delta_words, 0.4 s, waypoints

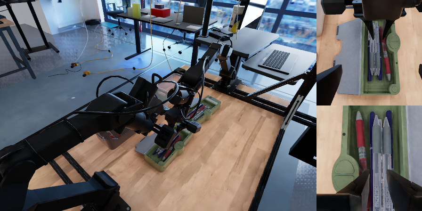R 59 550 474, -30 87 -38, -77 0 63, 17. L -8 441 401, 39 79 47, 77 0 -63, 79. Camera 629, 0 64 77, 100 0 0

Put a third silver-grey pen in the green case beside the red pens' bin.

R right 23 up 19 away 29 cw 1 tipleft 1 close 1 L right 0 open 1
